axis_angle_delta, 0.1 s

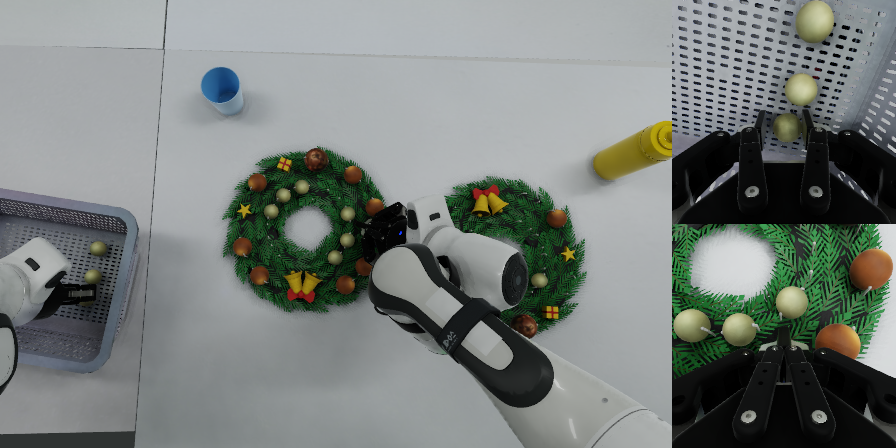R 556 -58 31, 30 54 -79, 87 -48 0, 0. L 414 456 61, 0 1 -100, 8 -100 -1, 37. Camera 435 1 867, 15 -1 -99, 2 -100 1

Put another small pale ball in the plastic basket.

right position: -0.1 -0.3 -1.6; rotation: -0.69 0.68 0.24 1.0; gripper: 0.0
left position: 0.0 -0.1 2.2; rotation: -0.18 -0.94 -0.30 0.1; gripper: 3.7
